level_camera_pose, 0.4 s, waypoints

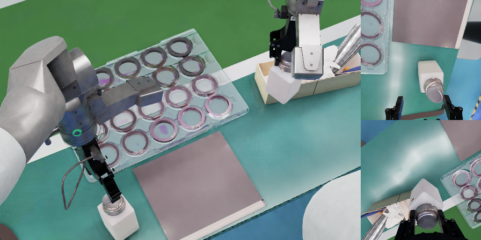R 207 819 632, 1 100 0, -99 1 10, 39. L -136 865 400, 13 98 -16, 59 -21 -78, 70. Camera 996, 0 85 52, 100 0 0
R552705408501600500401501510039 L466716350513598484559479422070

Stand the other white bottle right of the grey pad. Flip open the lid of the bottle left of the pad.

R550704399500600500402500478031 L462716355513598484559480422070
